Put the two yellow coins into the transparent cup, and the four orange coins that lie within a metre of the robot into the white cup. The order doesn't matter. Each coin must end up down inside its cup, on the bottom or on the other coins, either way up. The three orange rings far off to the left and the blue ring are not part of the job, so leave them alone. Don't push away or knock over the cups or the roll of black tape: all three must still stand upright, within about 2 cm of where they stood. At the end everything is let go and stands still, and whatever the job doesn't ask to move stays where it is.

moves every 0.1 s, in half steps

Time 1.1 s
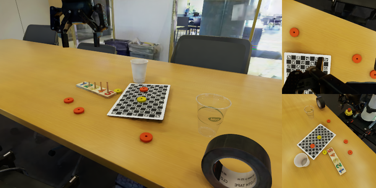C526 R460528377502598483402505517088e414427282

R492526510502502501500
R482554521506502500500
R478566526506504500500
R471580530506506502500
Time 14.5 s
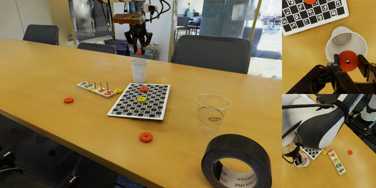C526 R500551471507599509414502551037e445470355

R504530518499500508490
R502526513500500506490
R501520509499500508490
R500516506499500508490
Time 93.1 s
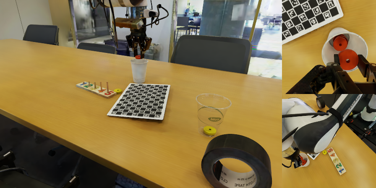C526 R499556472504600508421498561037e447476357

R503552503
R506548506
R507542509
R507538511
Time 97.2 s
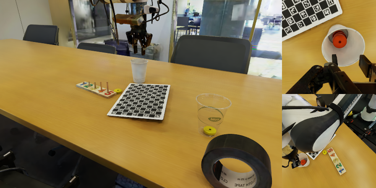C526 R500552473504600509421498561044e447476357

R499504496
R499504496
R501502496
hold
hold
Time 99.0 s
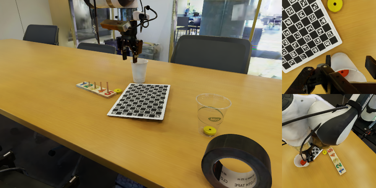C526 R487559457502600504427499568063e440458349

R440550422497518501500
R439550426497518501500
R441554431497518501500
R448552437497516501500
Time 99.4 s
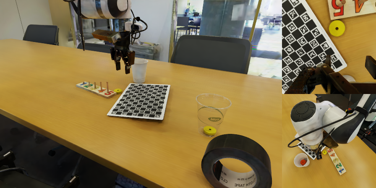C526 R480569447501600501431500573063e438453345

R454546448497514501500
R464540462500512500500
R473534474500512500500
R478528484502510501500
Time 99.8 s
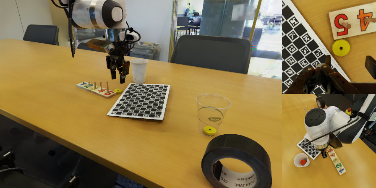C526 R475577440500600499434500576063e436452344

R482520492503508499500
R487516500503506499500
R490514503503506499500
R491512507
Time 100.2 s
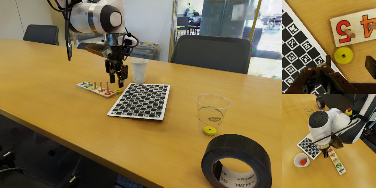C526 R474580438499600499435500576063e436452344

R492514510
R494518513
R494520513
R495518515
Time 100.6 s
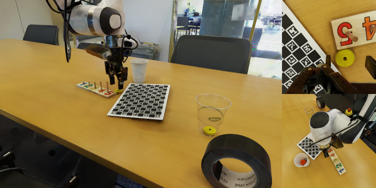C526 R474581437499600499436500577063e436452344

R494514517
R496510518
R496506518
R496506518
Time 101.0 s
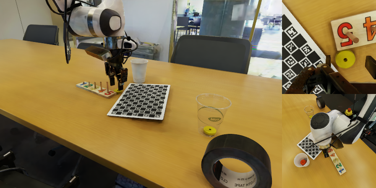C526 R474583437499600500436500577063e436452345

R496504518
R497504514
R501502511
R502500507
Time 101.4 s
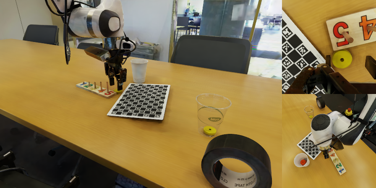C526 R473583439500600500437500578063e436453345

R502500505
hold
hold
hold
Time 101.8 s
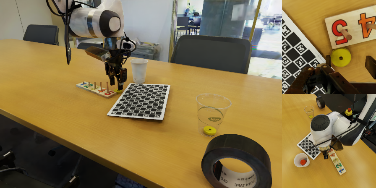C526 R474583440500600501437500578063e436453346

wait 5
R501500496
R501500496
hold
hold
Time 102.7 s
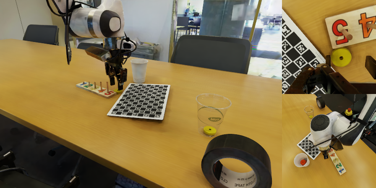C526 R474583439500600500437500578063e436453346

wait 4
R501504498
R501510498
R501514496
R501518498
R501520498
R500516500
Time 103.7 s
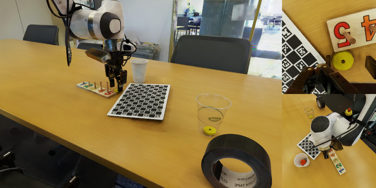C526 R473585438499600499437500578063e437454346

R501510503
R502506505
R502504507
R502504507
R502504507
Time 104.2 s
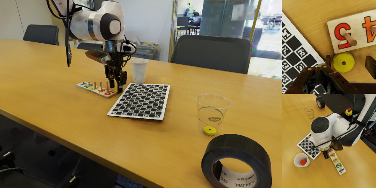C526 R473586438499600499437500578063e437454347

R502504505
R501504503
R502502501
hold
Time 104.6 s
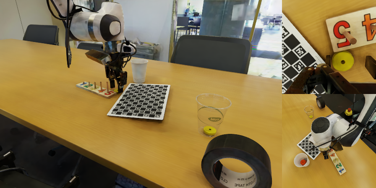C526 R474587439500600500437500578063e437455347

hold
hold
hold
R499498497500500500460
R499498497500500500460
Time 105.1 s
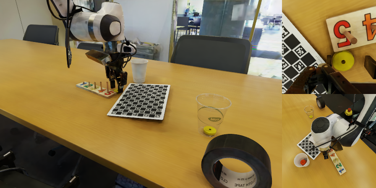C526 R474587439500600500437500578056e437455347

R498498499500500500460
R498498499500500500460
R498498499500500500460
R498498499500500500463
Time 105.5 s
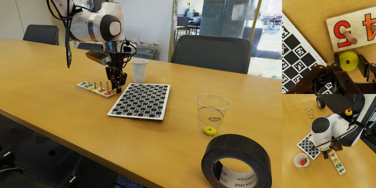C526 R474587439500600500437500578037e437455347

R498498499500500500463
R498498499500500500463
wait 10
R502480501
R503462503
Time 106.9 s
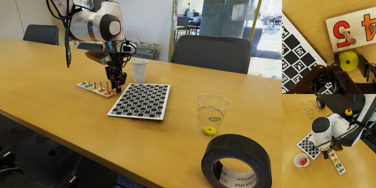C526 R473586439500600500437500578037e437454347

R504436506
R502416505
R502432501
R503456499
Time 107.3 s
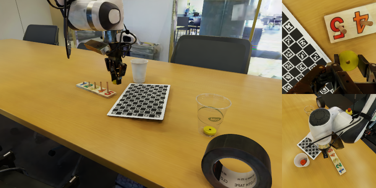C526 R474576440500600502437498578037e436450343

R503484499
R503502497
R504506499
R505506504
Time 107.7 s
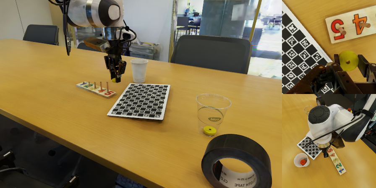C526 R473574439499600501437499578037e435449342

R506504506
R506504506
R506504506
R505504504
